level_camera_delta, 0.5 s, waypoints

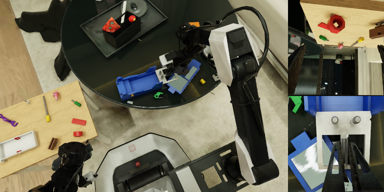R 111 691 361, -48 86 -18, -33 1 94, 9. L -251 654 39, -28 78 56, -87 5 -50, 98. Camera 742, 0 94 34, 100 0 0

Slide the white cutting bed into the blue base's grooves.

R487500495501501499491 L500500500500500500501
